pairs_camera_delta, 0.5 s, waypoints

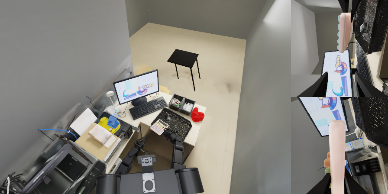R 166 296 1269, -68 -54 50, -19 79 58, 15. L -12 362 1179, 59 -62 52, 3 66 75, 42. Camera 1316, -3 -66 -75

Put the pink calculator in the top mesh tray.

R: position x=+78 y=+4 z=-11 rotation rx=-21.8 ry=+18.0 rz=+20.6 grip=-15 | L: position x=-4 y=-1 z=-3 rotation rx=+0.8 ry=-0.2 rz=+0.2 grip=+2
